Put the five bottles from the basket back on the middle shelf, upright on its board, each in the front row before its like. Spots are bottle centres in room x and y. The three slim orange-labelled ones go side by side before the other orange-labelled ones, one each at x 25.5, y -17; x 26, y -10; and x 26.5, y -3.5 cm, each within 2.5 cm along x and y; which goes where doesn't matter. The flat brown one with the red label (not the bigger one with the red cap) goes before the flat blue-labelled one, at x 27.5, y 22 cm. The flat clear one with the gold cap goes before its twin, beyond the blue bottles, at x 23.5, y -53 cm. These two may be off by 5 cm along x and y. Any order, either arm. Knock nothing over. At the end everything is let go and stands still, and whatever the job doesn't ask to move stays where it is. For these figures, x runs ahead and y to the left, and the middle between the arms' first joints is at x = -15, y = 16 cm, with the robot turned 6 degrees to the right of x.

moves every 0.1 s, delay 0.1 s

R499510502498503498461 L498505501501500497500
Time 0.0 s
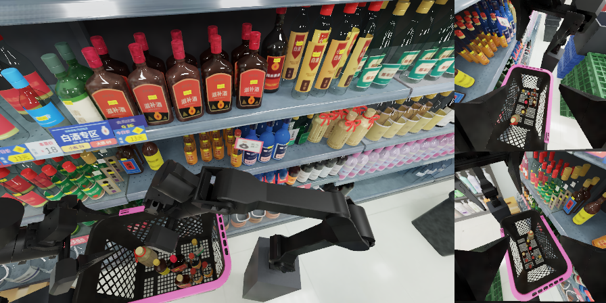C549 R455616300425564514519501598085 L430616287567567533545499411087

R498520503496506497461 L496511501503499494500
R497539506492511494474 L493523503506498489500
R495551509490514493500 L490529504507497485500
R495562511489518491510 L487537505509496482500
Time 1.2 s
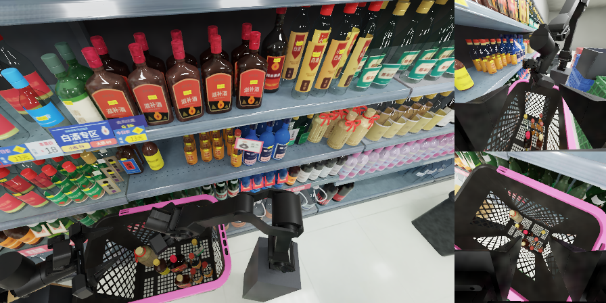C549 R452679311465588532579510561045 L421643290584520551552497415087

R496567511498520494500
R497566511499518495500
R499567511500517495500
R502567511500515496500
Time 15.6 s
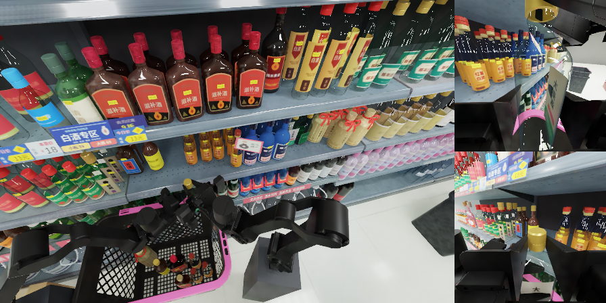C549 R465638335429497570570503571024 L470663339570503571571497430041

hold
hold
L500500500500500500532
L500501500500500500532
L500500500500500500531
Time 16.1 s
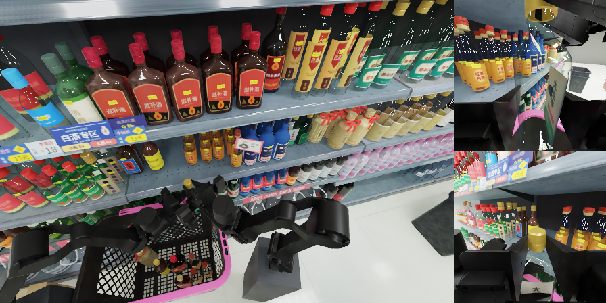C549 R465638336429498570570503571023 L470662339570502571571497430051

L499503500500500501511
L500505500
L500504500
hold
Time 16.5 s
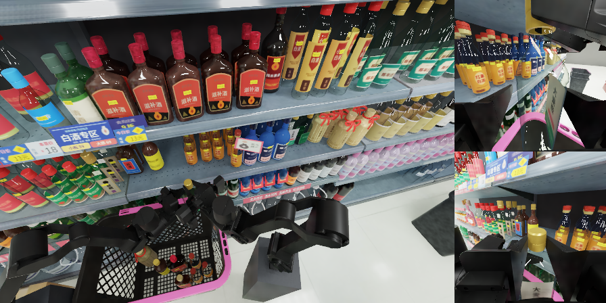C549 R465638336429498570570502571023 L470661340570501571571497430073

hold
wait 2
L493500491
L485502485
R508497505500502500490 L475503473499500501500
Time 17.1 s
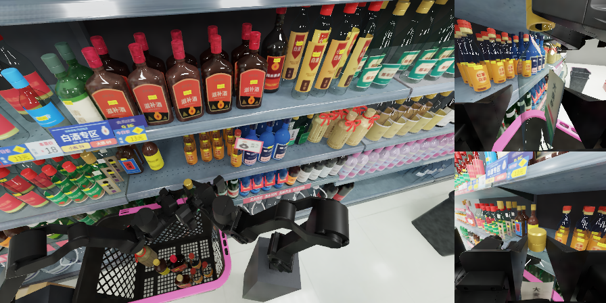C549 R465638336429498570570503571023 L468662338570502571571497430073

R517494511500504501490 L468504466499500502500
R533491520501507501490 L474515469496502508500
R544490526501508500490 L484524476493504513500
R552489530500510499490 L492540480488507522500
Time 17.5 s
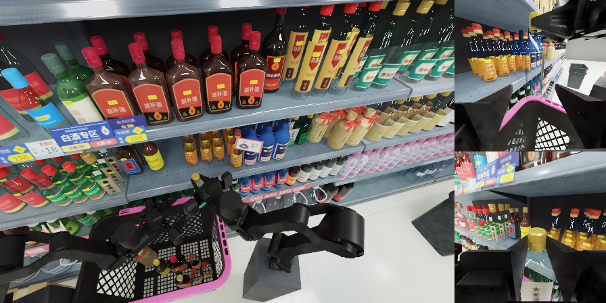C549 R474635342434497575575503566023 L458665326571509570571500429073

R557490532500512499490 L496552481484509529500
R560492532500514499490 L498562479479511534500
R561494532501516499490 L498565478477511535500
R561497531501518499490 L498568478476511534500
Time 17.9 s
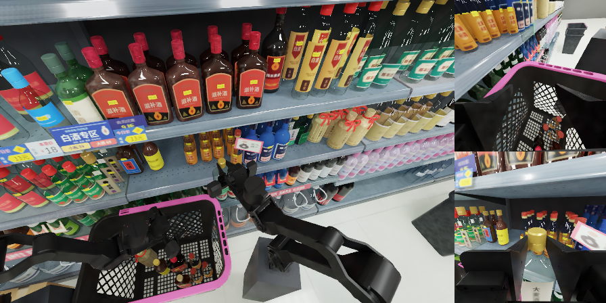C549 R497631355449497586586503551023 L455687318566553554559507420073

R562499529500519500490 L498569479477510532500
R564500524500519500490 L498571481479509527500
R566500520500520500490 L499571484481507523500
R567500515500519499490 L502571490486504515500
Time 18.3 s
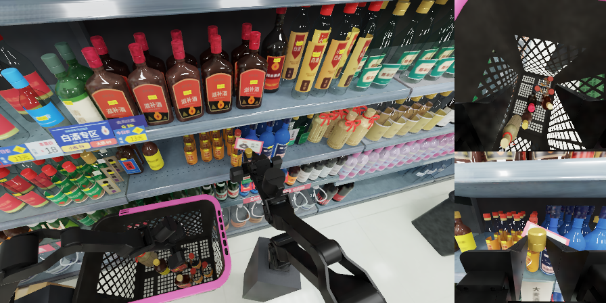C549 R522631366473497596596503527023 L453714309541588524546503411073

R568499513500518499490 L505569494491503509500
R567501516500516500490 L505563498497502504500
R565500520500514500490 L506555501
R563499525500511499490 L504538502
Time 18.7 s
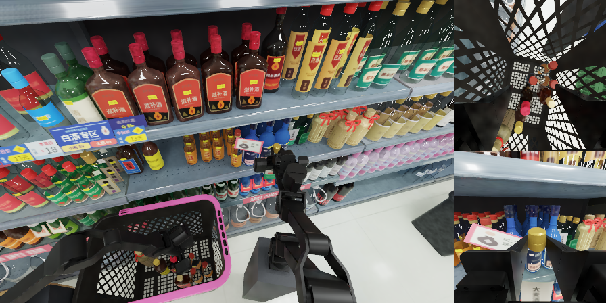C549 R549631373498497600600503502023 L454741307530595512542498409073

R563499527500509499490 L504524502
R561499530500508499490 L503510501
R560499531500507500490 L502503500
R552498528500506500490
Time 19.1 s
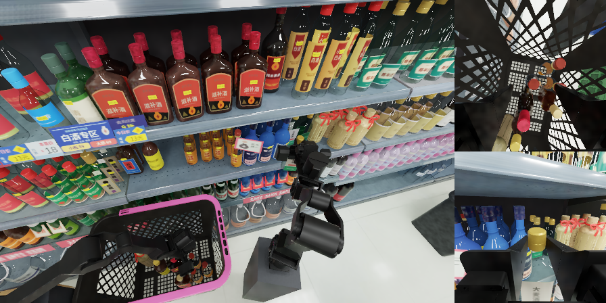C549 R574631384511497599599503489023 L455750307530595512542498409073

R546499524500505500490
R530499517500503500490
R519499511500502500490
R508500505
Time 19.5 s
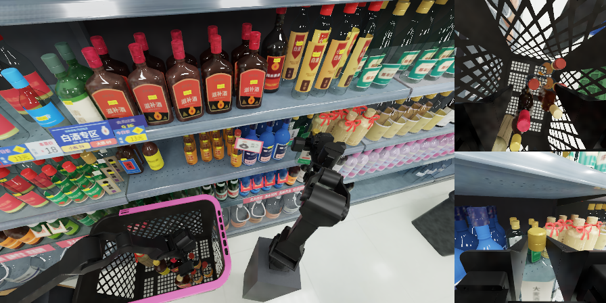C549 R590631393518497598598503483023 L455750307530595512542498409073

R503501502
hold
hold
hold
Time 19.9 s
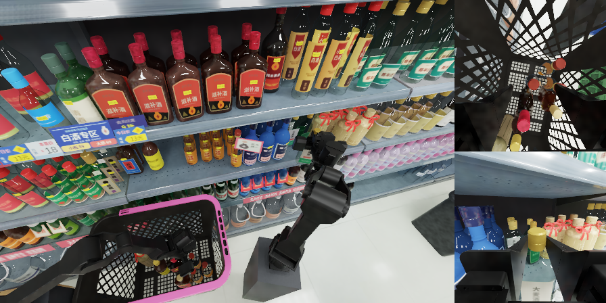C549 R592631394518498598598503482023 L455750307530595512542498409073

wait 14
R495500510500498500490 L500508500500500500474
R492501520500496500490 L502516500500500499474
R489500529500494500490 L501522500500500499488
R489500532500493500490 L501522501500500499509
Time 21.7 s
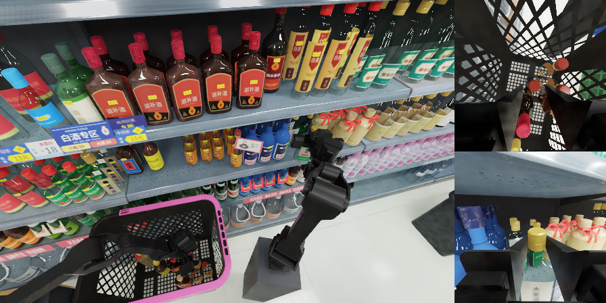C549 R589631399514498599599503486023 L455754307531594513542498409043

R489501531500493500490 L501520501
R489502530500493499490 L501519500
R493504520500496500490 L501515500
R496506510501498500490 L501510500
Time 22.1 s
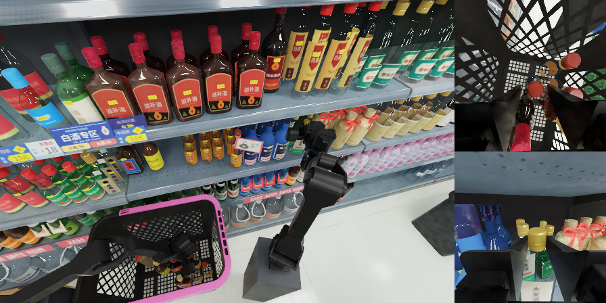C549 R585632411505498600600503495023 L455762307531594513542498409045

R499507503 L501504500
R500507501
R501503500
R500502500
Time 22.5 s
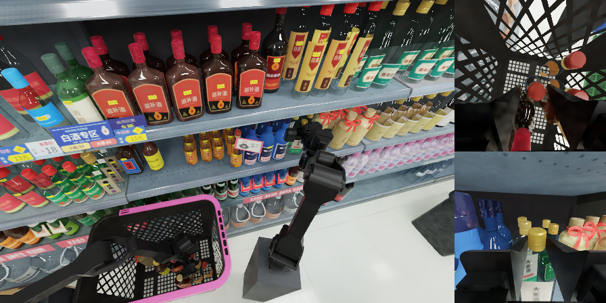C549 R584635412504497600600503496023 L455763307532594513542498409045

hold
hold
hold
R500501500499500500524 L500500500500500500460
R500501500499500500524 L499500500500500500460
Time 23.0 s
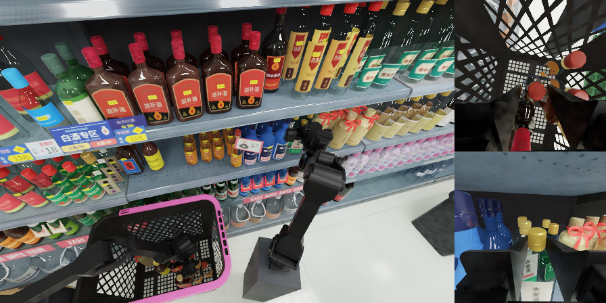C549 R584635412504497600600503496024 L455764307532594513542498409038

R500500500500500500522 L500500499500500500469
R500502500 L500501499500500500479
R500504500 L500500500500500500479
R500503499 L500500500500500500479
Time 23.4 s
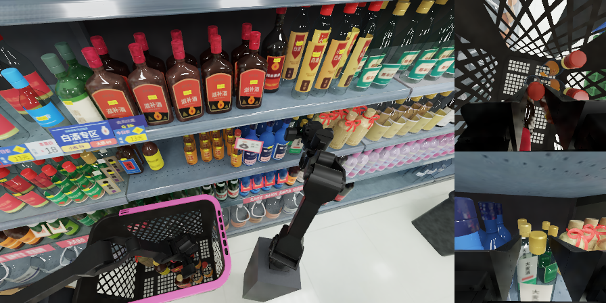C549 R584633412504495600600502496045 L455764307531594513542498409022

hold
hold
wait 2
R501500490500501500500
R501501479499502500500
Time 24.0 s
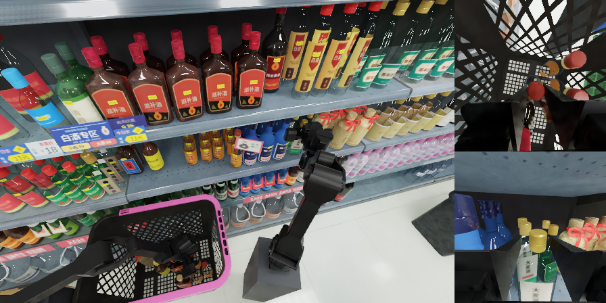C549 R584634412504496600600502496045 L455764307531594513542498409022

R497500468499503500500 L501494502
R490501464500503500500 L502487504
R471502462500501501500 L503480505
R455501463500499501500 L505474508
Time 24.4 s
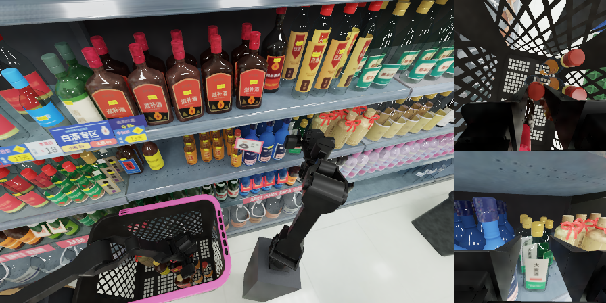C549 R581634399507497600600503493045 L455762307530595512542498409022

R444501464500495500500 L507461511
R441501465500494500500 L507452512501499499490
R438500466500491500500 L507440514
R437500467500489501500 L509431516501498499490
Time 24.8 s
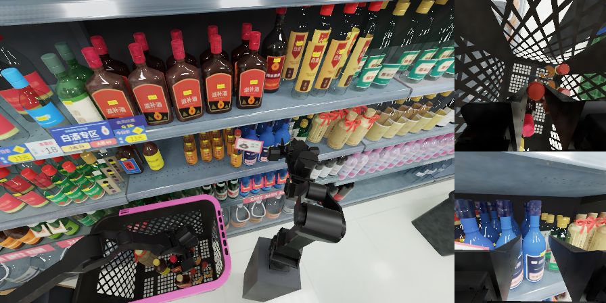C549 R559634385500497600600503500045 L457747311531594512543498410022

R436500469501487501500 L506427516
R435501470500485500500 L504427516501498499490
R432499475500482500500 L498428514501497499490
R432500478500480500500 L494428512500497499490
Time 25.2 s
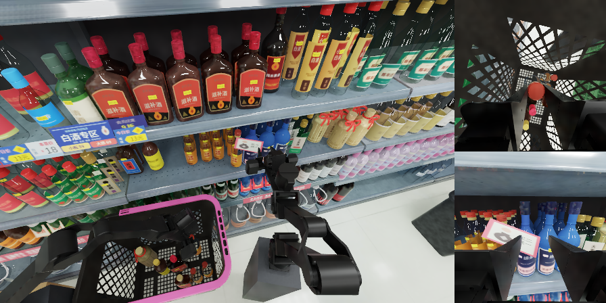C549 R533634372481497598598503519045 L459719317531594514545498411022

R432499477501479501500 L490427511500497499490
R433500474500479500500 L487428510501497499490
R436500469500479500500 L483429509501497499490
R437499464500479500500 L481429509501496499490
